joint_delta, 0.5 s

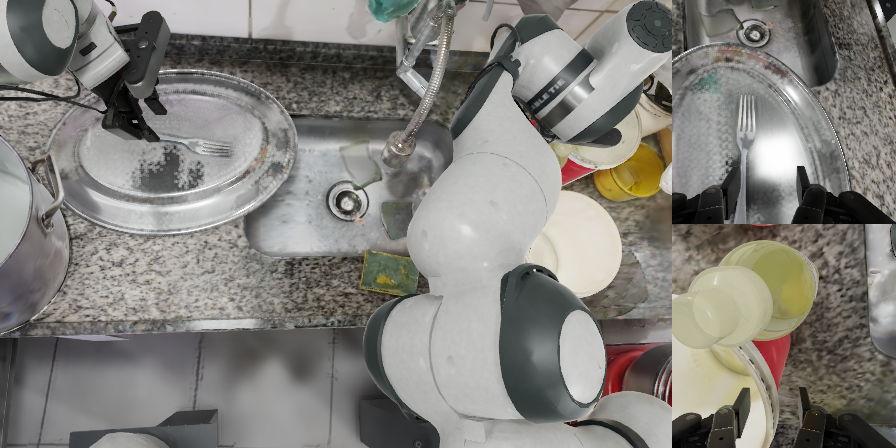R joints -112 -61 97 -121 66 125 143, 593 -413 288, 16 -21 -96, 19 97 -18, 45. L joints 48 27 -47 -113 -1 119 101, 550 275 284, -20 -36 -91, -97 17 15, 50. Camera 181 123 1084, 24 -16 -96, -4 -99 16

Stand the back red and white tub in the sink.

R493478504511503499504499 L500500500500500500500499
